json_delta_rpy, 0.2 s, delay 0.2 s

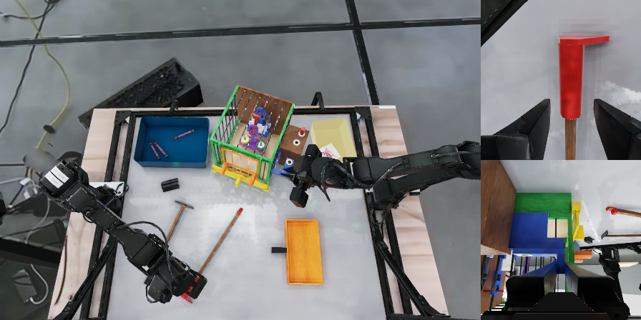R 56 -133 155, 32 76 -57, -92 39 0, 10. L -245 167 61, -26 -29 -92, 47 80 -38, 33. Camera -277 -1 1026, 40 1 -92, -1 -100 -1

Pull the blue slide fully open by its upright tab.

{"right": {"position": {"x": -0.4, "y": -0.1, "z": -0.3}, "rotation": {"roll": -0.1, "pitch": -0.2, "yaw": 0.1}, "grip": 0.40}, "left": {"grip": 0.43}}
